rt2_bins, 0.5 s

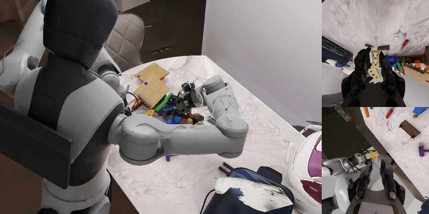R 366 -117 205, -32 76 -56, -14 -62 -77, 24. L 269 -14 148, 0 -34 -94, 66 71 -26, 21. Camera -613 -669 1398, 60 35 -72, 50 -87 0

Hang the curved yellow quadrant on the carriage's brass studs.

0 114 130 136 149 101 190 205 128 128 128 128 128 128 255
